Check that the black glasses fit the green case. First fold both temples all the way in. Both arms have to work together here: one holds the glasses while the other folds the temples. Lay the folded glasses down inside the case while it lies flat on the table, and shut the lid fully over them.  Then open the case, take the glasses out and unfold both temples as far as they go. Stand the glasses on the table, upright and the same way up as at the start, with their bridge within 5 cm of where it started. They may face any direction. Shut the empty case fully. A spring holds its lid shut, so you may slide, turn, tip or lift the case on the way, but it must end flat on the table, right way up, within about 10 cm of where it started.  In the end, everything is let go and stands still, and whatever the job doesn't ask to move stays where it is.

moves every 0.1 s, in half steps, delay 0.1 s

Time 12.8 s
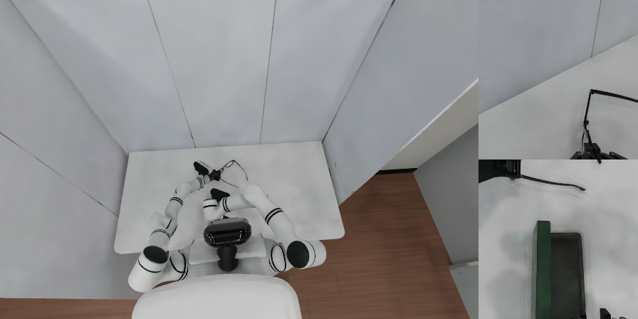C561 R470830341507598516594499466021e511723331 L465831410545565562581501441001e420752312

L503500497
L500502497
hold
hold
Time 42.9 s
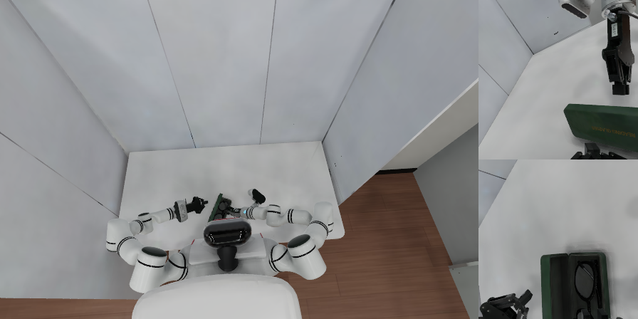C561 R475829350435572525567570474014e576745317 L450825363574549545519550415000e382739298

L487506504
L496502501
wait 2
R482524504501496504500
R463548509501490507500
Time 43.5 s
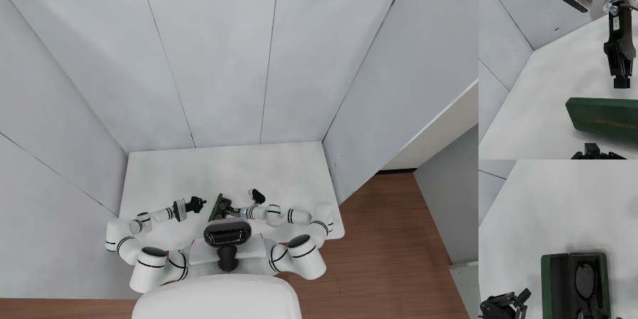C561 R475830350434571525567570475014e575745317 L449826363573551546519550415000e381739298

R469532503500492506500
R472512506
R479518504
R486512503500500500495
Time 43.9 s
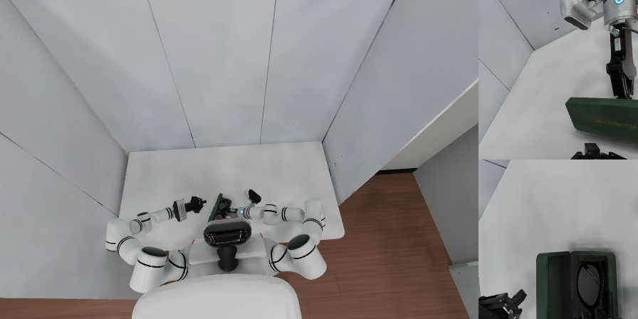C561 R470836351432569523566572478013e568746321 L448826363573551546519550415000e381739298

R490500499501500501495
R499500501500500500493
R503502500500502500495
R503500500500500500495e501502496
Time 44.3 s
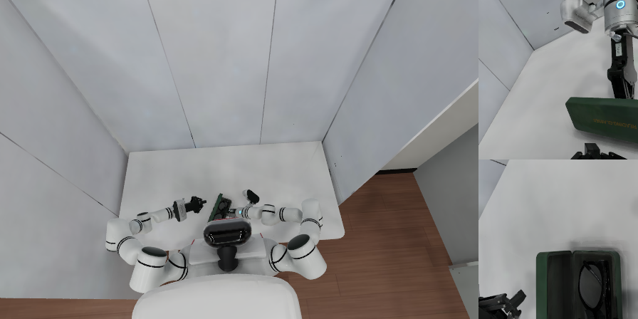C561 R468837352431569523565572478005e566747321 L448826363573551546519550415000e381739298

R503502500499500499495
hold
R503494503500500500504
R506486500
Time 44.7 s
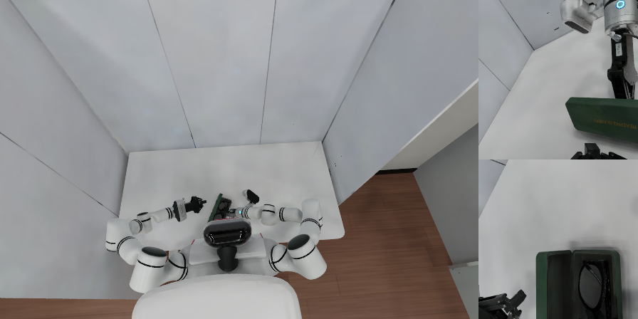C561 R468837351431569522565572478005e567747321 L448826363573551546519550415000e381739298

R507476499
R511470500
R528460494
R544450490e558484476
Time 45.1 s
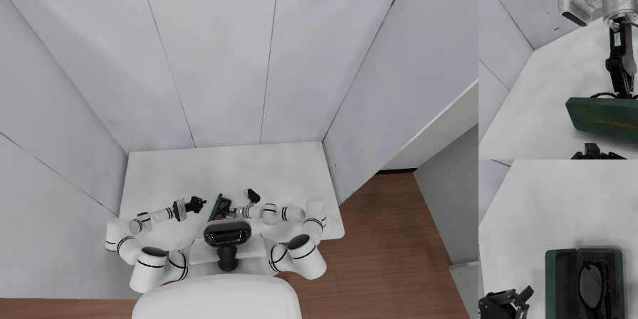C561 R470830350431569522565573478005e571745320 L448826363573551546519550415000e381739298

R533470496e540492480
R516494499
hold
hold
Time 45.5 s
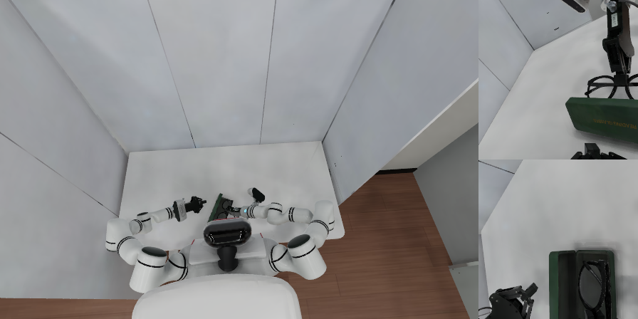C561 R474827350431569523565572478005e576744318 L448826363573551546519550415000e381739298

hold
hold
hold
hold
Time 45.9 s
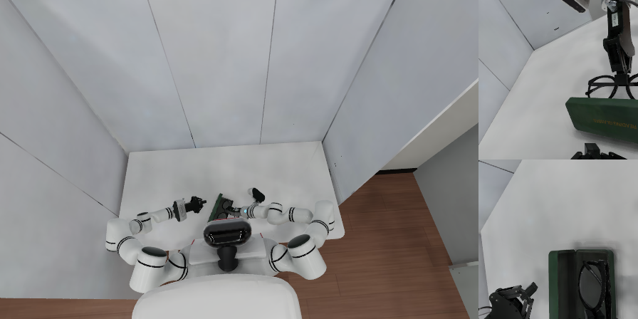C561 R474827349431569522565572478005e577743318 L448826363573551546519550415000e381739297

R523470517482518518500 L492470511496484482500
R547440532462536535500 L485440524490468465500
R567428552458544540500 L479430527487464459500
R562422559459542541500 L482434524489466460500
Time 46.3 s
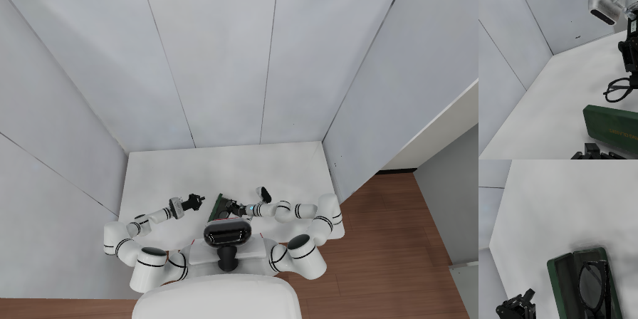C561 R480820351424561522547575453005e581734322 L447818367573542554538541417000e380739294

R548422559463540543500 L494440525491468466500
R538430552469534543500 L507448524493472467500
R524440555466540548500 L524458524493474470500
R514446562468542550500 L537466525494474472500
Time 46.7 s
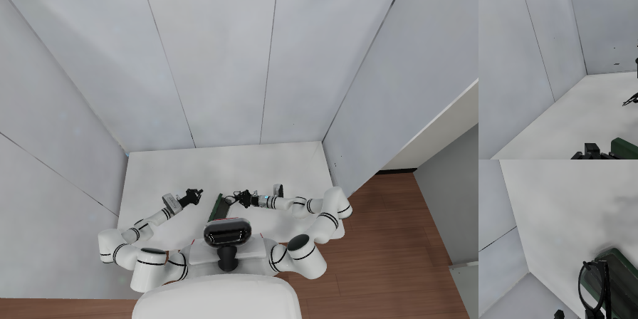C561 R489805363415543531505565424005e585726323 L446806373569528567563524426000e378741288

R493448569469544554500 L564470524496478473500
R480450576472544557500e489578458 L574478525496480476500
R469454579473546558500e472594452 L584480524497482477500
R463464576475546557500 L584486524499482479500
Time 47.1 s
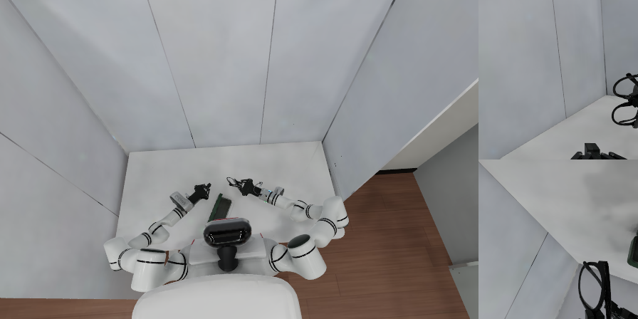C561 R488793379417518552458541419005e584736317 L458800378561519577576512436000e385749282

R458464579473546558500 L586486524499484479500
R458460582475546559500 L588484522497484480500
R472476545485526535500 L552490513499490487500
R484496507493508513500 L521496501499496493500
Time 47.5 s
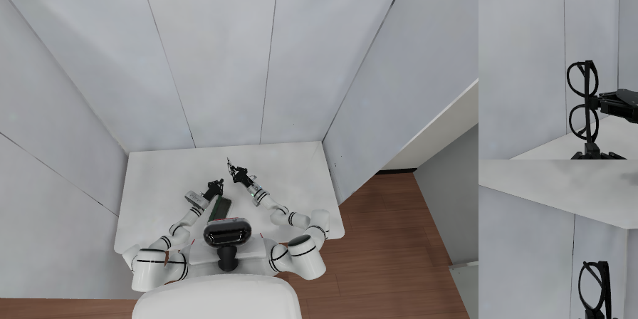C561 R482786395433500574426506433005e573752311 L474797383555512583583502444000e398760279

hold
hold
R496500499
R496500499
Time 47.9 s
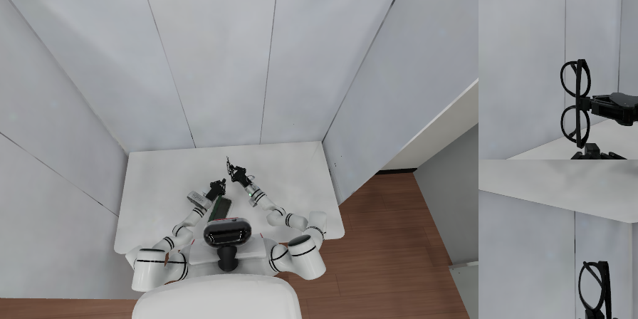C561 R481786396435499576424503435005e571753310 L475798383554512583584501445000e401762278

hold
hold
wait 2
L523490517506498497500
L544478535511496494500
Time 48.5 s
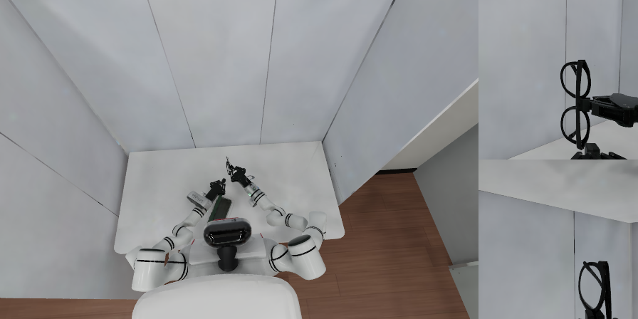C561 R481786396435499576424503435005e570754310 L475797384554511584584501446000e402762279

L550474532511498491500
L535476527508500494500
L521482527
L511484525
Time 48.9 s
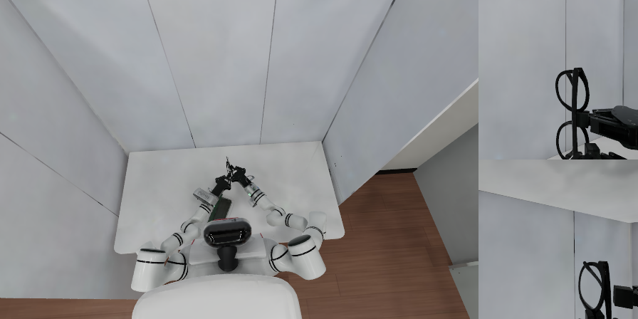C561 R481786396435499576424503435005e570754310 L482794390552504585585501448000e409764283

L504494518
L499500516
L497500514
R497500497 L475490506503500497500e476488516
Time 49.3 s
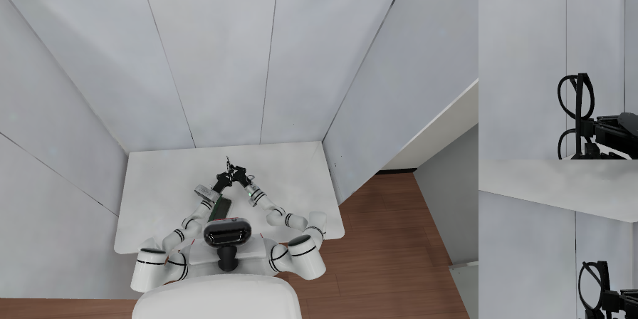C561 R481786396435499576424503435005e570754310 L483793393553504585585501447000e409763286

R497500497 L452482497506500497500e456482507
L443466497510498496500
L449452497511498494500
L472434494517500491500
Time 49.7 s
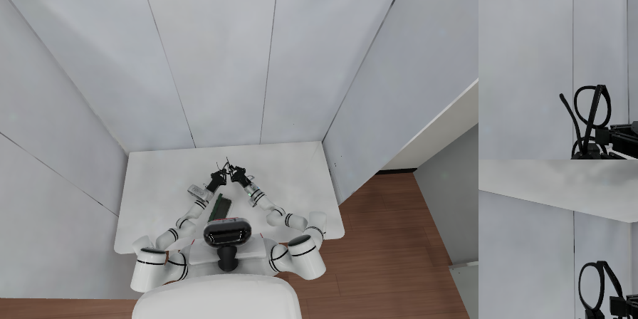C561 R481786396435499576424503435005e570754310 L475787393552498585585500448000e404761287

L489422494521500490500
L499430496517502489500
L497446497513500493500
L497476500506500497500
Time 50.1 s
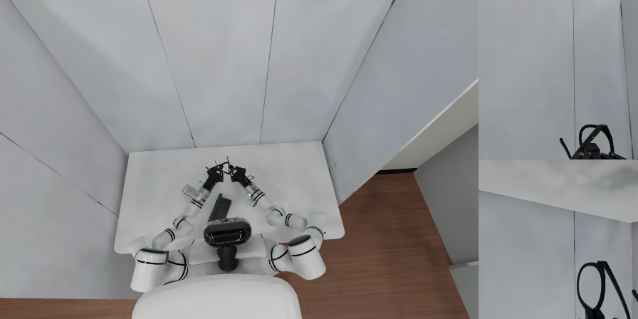C561 R481786396435499576424503435005e570754310 L473773392552484584585501448000e401760287

L500494500
L499534501492500506500
L503562503484500510500
L503556500486500509500
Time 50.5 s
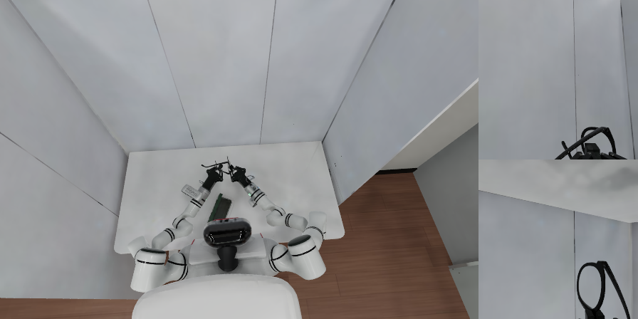C561 R481786396435499576424503435005e570754310 L472776392552487585585501448000e401760287

L503556500486500509500
L503566500484502510500e501498513
L501568501484502510500e503496514
L503562503486500511500
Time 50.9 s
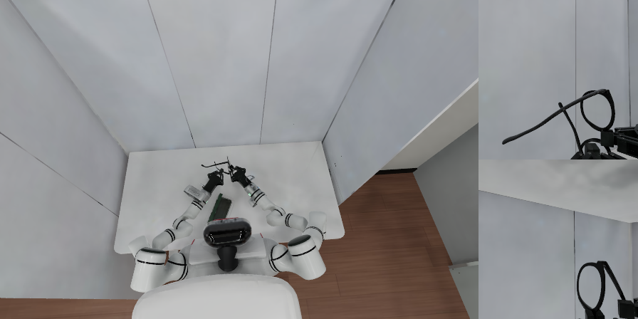C561 R481786396435499576424503435005e570754310 L473791393552501585585501448000e402760287

L503566503484500510500
L504548501489500506500
L503532500493500504500
L506528500493502504500
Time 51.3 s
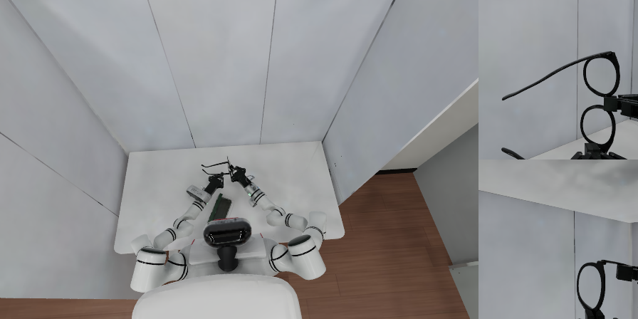C561 R481786396435499576424503435005e570754310 L473800393552511585585501448000e403760288

L501522501494502503500
L503508500
R500496500 L504496487500500500500
R500496500 L506484477504500499500
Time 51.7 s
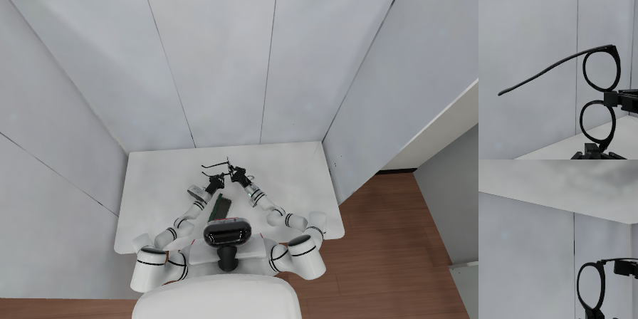C561 R481786396435500576424503435005e570754310 L473802393552512585585501448000e403760289

L501490473
L501500476
L503506477
L503504483
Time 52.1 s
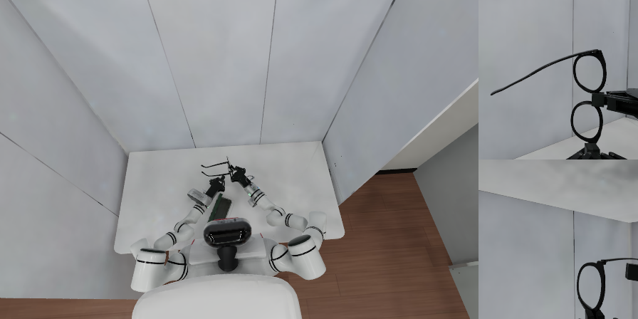C561 R481786396435499576424503435005e570754310 L474800388552511585585501448000e403761284

L504502484
L504502484
L504502484e493498496
L504504484e492498497
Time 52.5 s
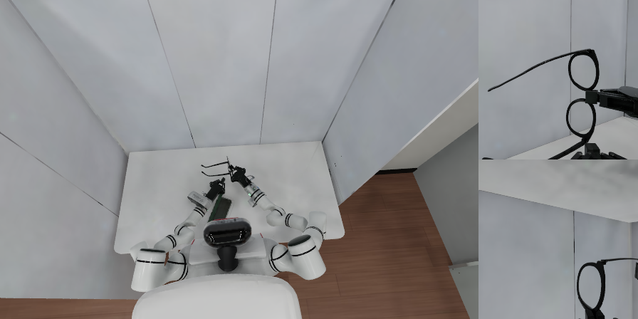C561 R481786396435499576424503435005e570754310 L475801385552511585585501448000e402762282

L500502494497500500500
hold
hold
L496502499
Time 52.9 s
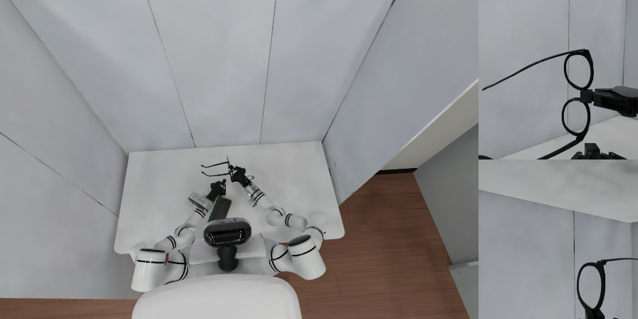C561 R481786396435499576424503435005e570754310 L475801384552511585585500448000e402761282

hold
hold
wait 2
R497498503500496480500 L492480497510510527524
R492496506501492459500 L483460494519520552524
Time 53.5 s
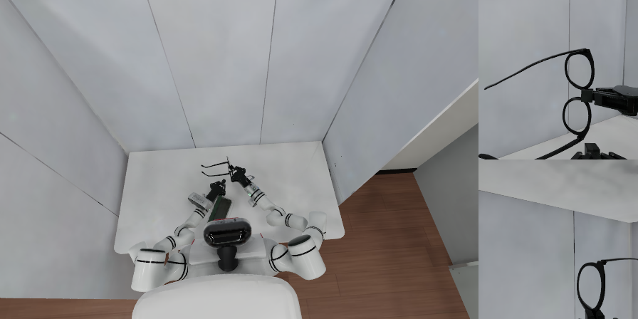C561 R480786396434503575425508434005e572753309 L475800383554513583583508445004e399760280

R494492509498492453500 L472450494521522561519
R497498506496496465500 L473460490519520564500
R491502494493496479500 L484480493510512538500
R483502492490494473500e522404603 L489488494506508525500
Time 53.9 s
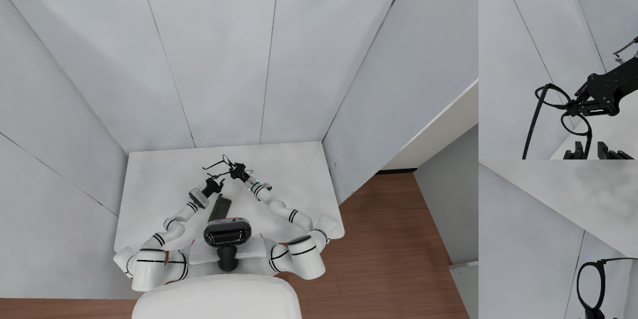C561 R480785398435519573432529432005e575750309 L471791383557522579567544439023e392757277

R490496504494492458500e508358640 L489486494509510531500
R501490518500494449500 L489470497513512532500
R501486518501494448500 L487478496510514535500
R494484514501494450500 L486468500516518549500
